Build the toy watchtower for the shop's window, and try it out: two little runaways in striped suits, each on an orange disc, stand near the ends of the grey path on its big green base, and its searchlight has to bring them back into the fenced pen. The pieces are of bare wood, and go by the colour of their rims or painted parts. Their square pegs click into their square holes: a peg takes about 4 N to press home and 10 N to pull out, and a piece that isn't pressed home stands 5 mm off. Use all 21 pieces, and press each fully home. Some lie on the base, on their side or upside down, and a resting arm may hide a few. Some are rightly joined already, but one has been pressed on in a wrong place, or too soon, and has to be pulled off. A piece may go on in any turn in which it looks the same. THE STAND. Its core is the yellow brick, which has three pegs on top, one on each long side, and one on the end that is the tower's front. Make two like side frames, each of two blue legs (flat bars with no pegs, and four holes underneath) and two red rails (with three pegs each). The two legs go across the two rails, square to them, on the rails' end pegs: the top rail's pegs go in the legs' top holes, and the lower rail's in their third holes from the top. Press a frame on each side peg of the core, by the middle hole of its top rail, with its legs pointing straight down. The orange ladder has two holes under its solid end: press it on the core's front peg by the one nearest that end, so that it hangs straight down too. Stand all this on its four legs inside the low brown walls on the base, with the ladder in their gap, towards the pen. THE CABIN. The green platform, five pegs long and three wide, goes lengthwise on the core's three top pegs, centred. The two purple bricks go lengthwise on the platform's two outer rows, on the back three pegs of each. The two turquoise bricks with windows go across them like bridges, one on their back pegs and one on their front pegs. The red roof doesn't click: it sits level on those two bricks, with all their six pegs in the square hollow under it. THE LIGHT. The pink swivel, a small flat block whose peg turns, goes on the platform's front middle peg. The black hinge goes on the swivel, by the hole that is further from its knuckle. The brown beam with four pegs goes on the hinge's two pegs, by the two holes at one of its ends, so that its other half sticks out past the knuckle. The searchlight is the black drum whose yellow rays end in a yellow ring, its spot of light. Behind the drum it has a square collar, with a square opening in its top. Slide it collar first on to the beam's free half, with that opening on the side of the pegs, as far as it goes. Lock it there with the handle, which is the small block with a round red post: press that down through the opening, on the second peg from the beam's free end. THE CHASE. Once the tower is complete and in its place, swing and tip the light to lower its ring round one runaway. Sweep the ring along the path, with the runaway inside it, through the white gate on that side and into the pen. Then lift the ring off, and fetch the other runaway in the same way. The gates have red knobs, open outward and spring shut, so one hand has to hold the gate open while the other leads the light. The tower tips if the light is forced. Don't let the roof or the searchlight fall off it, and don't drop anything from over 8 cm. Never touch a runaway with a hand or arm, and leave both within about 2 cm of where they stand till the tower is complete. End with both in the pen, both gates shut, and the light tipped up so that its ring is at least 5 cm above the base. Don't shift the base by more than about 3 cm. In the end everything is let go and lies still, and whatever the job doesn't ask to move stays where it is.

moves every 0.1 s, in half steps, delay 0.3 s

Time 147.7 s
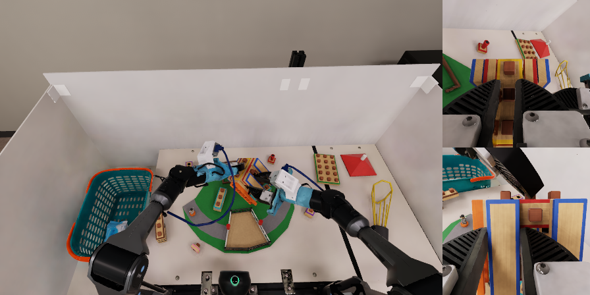C550 R524669351422539549548488587031 L515665366578543546563437453013

R494546480494504491490 L529458473502512489490
R498528485498500496490 L523464479502510489490
R501514487498498499490 L518468483501506491490
R503504492498496499490 L512474489500504493490
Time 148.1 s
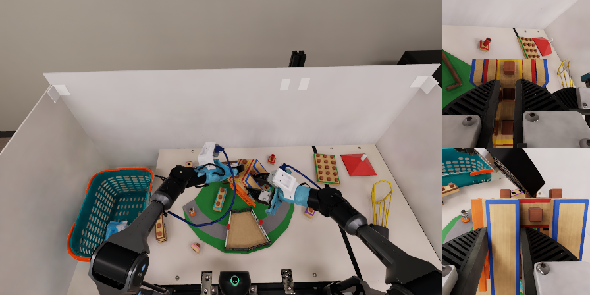C550 R523670351424543549550489586031 L514666367577544546563438454013

R503500492500496500490 L508478491500502493490
R501496494 L504482493499502494490
R501492494502494501490 L503486495
R500486496 L499488497500500496490
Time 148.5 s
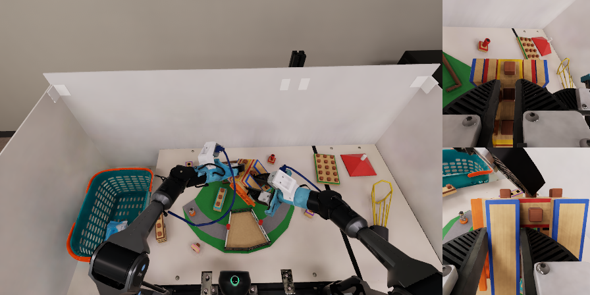C550 R523670351425542551551488585031 L515665366577544546563438453013

R500488496 L499490497
R501486494502496501490 L496496500
R504484493503498502490 L492504502498500499490
R503486492 L493504500
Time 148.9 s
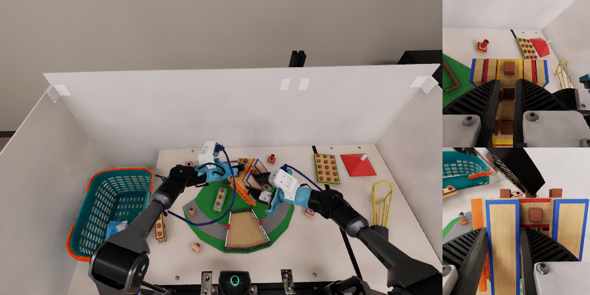C550 R524669351424541551550488585031 L515664367578543546562437453013

R503488492 L493504500
R503490492 L493506500
R501490494 L492508502
R501492494 L492508502
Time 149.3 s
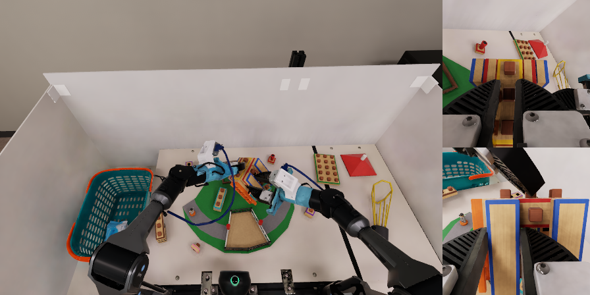C550 R524668351424541551550487586031 L515663367579542546561436453013

R501492494 L492508502
R501492494 L496508500
R500494496 L494508501
R499494497 L496510502
R501496498 L495510504
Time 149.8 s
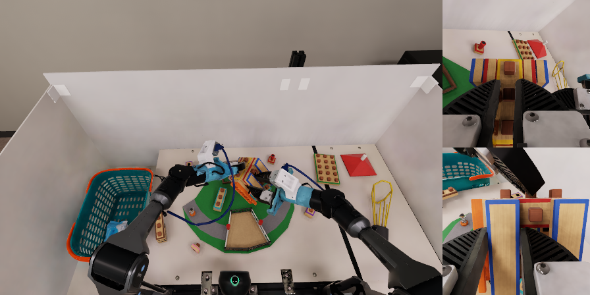C550 R524668351424540551550487586031 L515663366579541545561436453013

R501496498 L495508504
L495508504
L495508504
L495508504
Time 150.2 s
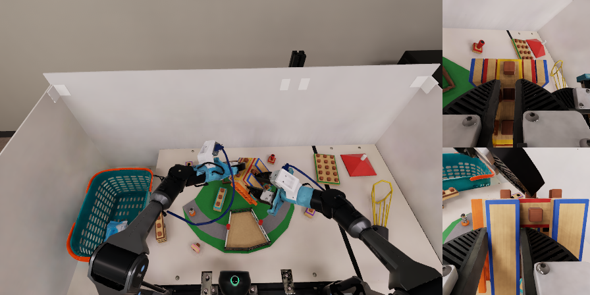C550 R524667351423540550550487586031 L515662366579541545560435453013

R494500501 L499504502
R492502502 L503500499
R492502502500498500515
R495504504500500500515 L504500498
R509496496500500500513
R526496488 L504494500
R544490475 L504488500
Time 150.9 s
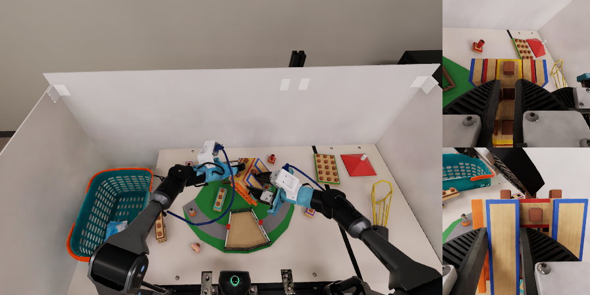C550 R524667350423540550550487586038 L515663366579542545560436453013

R556492467496502495500 L506488501
R566506485490512486500 L502494520492502509490
R571516507485522479500 L499500539482506522490
R577524532488532474500 L498506548475506532490
